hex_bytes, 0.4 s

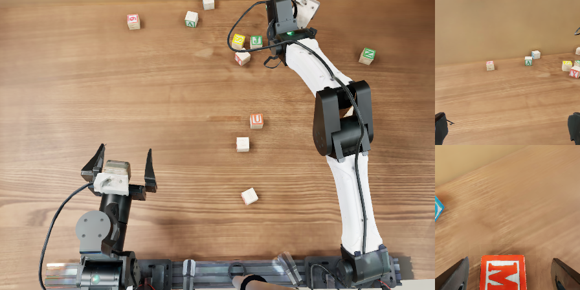R 226 874 624, 42 63 65, 85 -2 -53, 61. L -190 721 220, 9 8 99, 99 7 -10, 94. Camera 902, 0 95 31, 100 0 0

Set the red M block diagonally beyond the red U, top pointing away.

7FF8007FC80080080057E800800800800800800000
